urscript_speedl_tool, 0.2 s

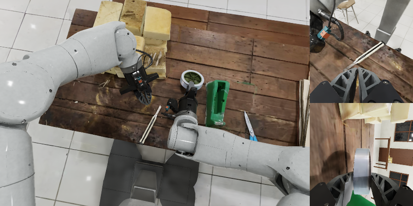R 153 691 228, 21 43 88, 10 -90 42, 27. L -29 663 154, 28 77 -58, -90 0 -44, 0. Camera 763, 0 98 22, 100 0 0

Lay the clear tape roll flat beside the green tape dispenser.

speedl(in_tool([0.003, -0.059, 0.031, -0.01, -0.02, 0.03]), a=5) # right
rq_move(255) # right
speedl(in_tool([0.000, 0.000, 0.000, 0.00, 0.00, 0.00]), a=5) # left
rq_move(255) # left
